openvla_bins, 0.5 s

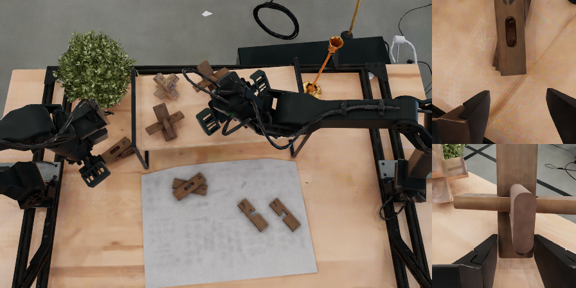R 6 -120 838, -48 -42 77, 79 -59 17, 28. L -305 35 882, 9 27 96, 61 74 -27, 45. Camera 926, 1 -35 -94

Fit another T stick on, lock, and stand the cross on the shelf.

127 125 132 128 130 135 0 125 124 133 128 120 121 148
